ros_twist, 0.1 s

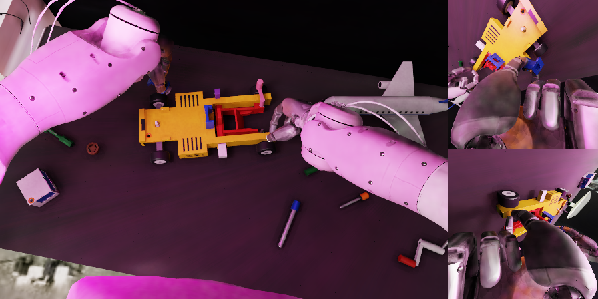R 507 -61 57, -23 40 -89, -90 26 35, 4, tips -41 -90 193, -40 -99 191, -26 -78 97, -6 -81 91, 13 -87 80. L 560 201 123, -32 10 -94, 92 26 -28, 18, tips -47 85 191, -48 112 192, -28 80 95, -8 83 91, 11 89 80. Camera 220 2 802, 30 5 -95, 16 -99 0

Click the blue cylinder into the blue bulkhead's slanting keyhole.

right_twist: {linear: {x: 0.003, y: 0.000, z: -0.001}, angular: {x: 0.00, y: 0.00, z: 0.00}}
right_gripper: {position: 0.004}
right_thumb: {thumb_x: 0.000, thumb_y: 0.000, thumb_z: 0.000}
right_index: {index_x: 0.000, index_y: 0.000, index_z: 0.000}
right_middle: {middle_x: 0.000, middle_y: 0.000, middle_z: 0.000}
right_ring: {ring_x: 0.000, ring_y: 0.000, ring_z: 0.000}
right_little: {little_x: 0.000, little_y: 0.000, little_z: 0.000}
left_twist: {linear: {x: -0.055, y: -0.088, z: 0.002}, angular: {x: -0.90, y: 0.40, z: 0.61}}
left_gripper: {position: 0.000}
left_thumb: {thumb_x: 0.000, thumb_y: 0.000, thumb_z: 0.000}
left_index: {index_x: 0.000, index_y: 0.000, index_z: 0.000}
left_middle: {middle_x: 0.000, middle_y: 0.000, middle_z: 0.000}
left_ring: {ring_x: 0.000, ring_y: 0.000, ring_z: 0.000}
left_little: {little_x: 0.000, little_y: 0.000, little_z: 0.000}
